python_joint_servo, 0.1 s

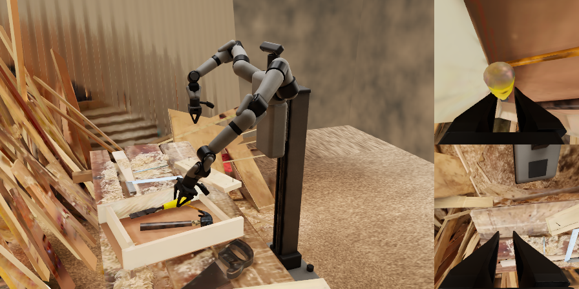R joints -32 109 -42 -123 -63 -57 -21, 262 -393 175, 0 1 -100, 14 99 1, 24. L joints -60 31 -87 -47 -68 -20 -2, 550 268 35, 48 -12 -87, -10 98 -19, 31. Camera 927 1757 852, -33 -88 -34, -94 35 0
right.servo_j([-0.566, 1.903, -0.736, -2.149, -1.101, -0.991, -0.373])
right.gripper.move(0.024)
left.servo_j([-1.047, 0.539, -1.525, -0.819, -1.188, -0.344, -0.032])
left.gripper.move(0.031)

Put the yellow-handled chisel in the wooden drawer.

right.gripper.move(0.025)
left.gripper.move(0.055)
